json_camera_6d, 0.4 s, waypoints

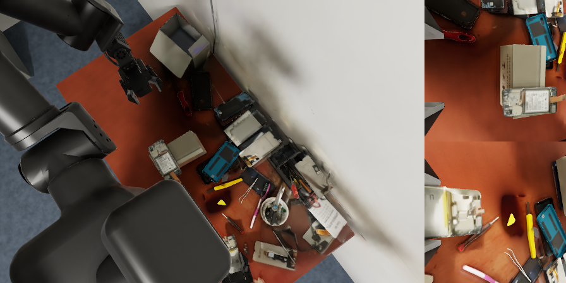R 69 419 913, -17 -48 86, 97 -25 5, 65. L -211 -154 842, 19 46 87, -85 51 -9, 75. Camera 1048, 0 -16 -99
{"right": {"position": [0.069, 0.419, 0.913], "rotation": [-0.195, -0.840, -0.507, 0.966, -0.253, 0.047], "gripper": 0.065}, "left": {"position": [-0.211, -0.154, 0.842], "rotation": [0.487, 0.725, -0.486, -0.853, 0.515, -0.087], "gripper": 0.075}}

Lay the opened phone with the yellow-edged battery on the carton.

{"right": {"position": [0.057, 0.263, 0.885], "rotation": [-0.267, -0.811, -0.521, 0.936, -0.347, 0.059], "gripper": 0.052}, "left": {"position": [-0.211, -0.154, 0.842], "rotation": [0.486, 0.727, -0.485, -0.854, 0.514, -0.087], "gripper": 0.076}}
